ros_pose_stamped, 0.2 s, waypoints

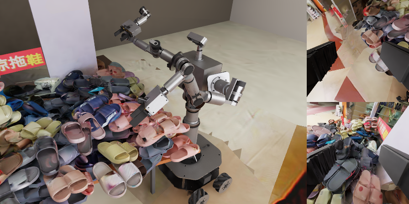R 286 -523 592, 93 2 -37, 10 -97 22, 72. L 703 419 591, 74 -20 -65, -48 -83 -29, 72. Camera 1066 1092 1197, -46 -68 -56, -83 56 0
right_pose: {position: {x: 0.2864, y: -0.5228, z: 0.5920}, orientation: {x: 0.822, y: 0.106, z: 0.556, w: 0.062}}
right_gripper: {position: 0.0719}
left_pose: {position: {x: 0.7034, y: 0.4186, z: 0.5914}, orientation: {x: -0.859, y: 0.294, z: -0.419, w: 0.027}}
left_gripper: {position: 0.0720}

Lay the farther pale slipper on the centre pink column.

right_pose: {position: {x: 0.2864, y: -0.5228, z: 0.5920}, orientation: {x: 0.823, y: 0.106, z: 0.555, w: 0.062}}
left_pose: {position: {x: 0.7260, y: 0.3964, z: 0.5401}, orientation: {x: -0.860, y: 0.314, z: -0.397, w: -0.062}}
